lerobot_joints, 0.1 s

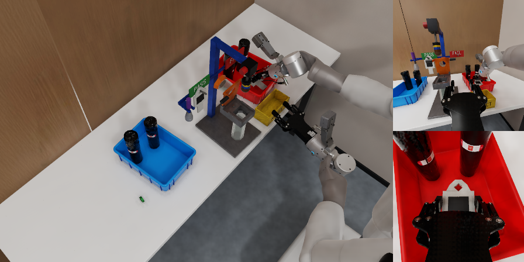R joints 47 14 -25 -47 43 43 -21, 681 -276 54, 63 -8 -77, -13 -99 0, 55. L joints -24 -3 77 -71 -14 -15 67, 463 -117 190, 98 -10 14, -10 -99 0, 48. Camera 168 610 1183, 37 -40 -84, -73 -68 0
{"right_j1.pos": 47.0, "right_j2.pos": 14.2, "right_j3.pos": -24.6, "right_j4.pos": -47.3, "right_j5.pos": 43.1, "right_j6.pos": 43.2, "right_j7.pos": -21.0, "right_grip.pos": 76, "left_j1.pos": -24.4, "left_j2.pos": -3.2, "left_j3.pos": 76.6, "left_j4.pos": -71.5, "left_j5.pos": -14.2, "left_j6.pos": -14.5, "left_j7.pos": 67.5, "left_grip.pos": 66}

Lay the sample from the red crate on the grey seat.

{"right_j1.pos": 46.9, "right_j2.pos": 15.0, "right_j3.pos": -22.9, "right_j4.pos": -51.8, "right_j5.pos": 44.2, "right_j6.pos": 46.7, "right_j7.pos": -23.2, "right_grip.pos": 20, "left_j1.pos": -22.0, "left_j2.pos": -6.1, "left_j3.pos": 74.5, "left_j4.pos": -67.3, "left_j5.pos": -10.9, "left_j6.pos": -16.0, "left_j7.pos": 67.1, "left_grip.pos": 66}
